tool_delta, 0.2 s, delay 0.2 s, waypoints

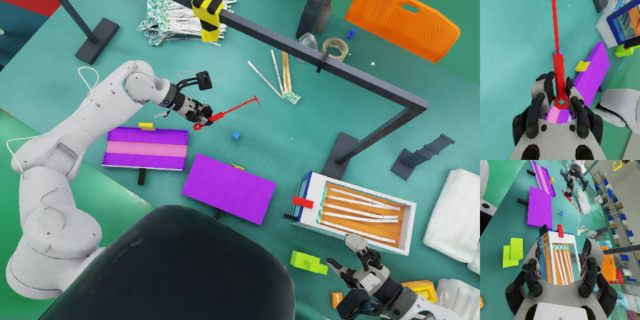R 237 703 -48, -67 33 66, 36 -64 68, 81. L -105 859 348, 70 69 -20, 25 -49 -83, 19. Camera 982, 0 97 24, 100 0 0

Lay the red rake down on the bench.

R472465473507500509501 L492475507511495512481
